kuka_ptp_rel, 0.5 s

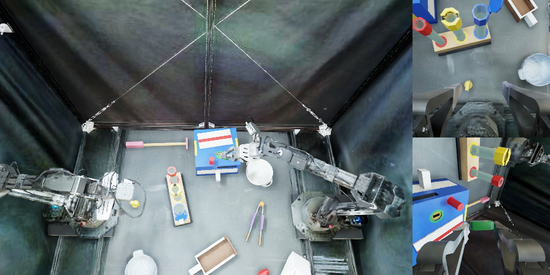R joints -35 -15 33 49 26 12, 179 -72 254, 17 81 -56, -23 58 78, 34. L joints -6 -48 35 3 78 -7, -7 283 268, 0 -41 -91, -100 0 0, 58. Camera -223 13 1228, 44 -1 -90, 1 -100 2

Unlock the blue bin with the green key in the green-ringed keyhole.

R: PTP_REL {A1 -6.74, A2 18.25, A3 -24.75, A4 -11.50, A5 35.85, A6 16.54}
R: GRIP(0.0)
L: GRIP(58.4)
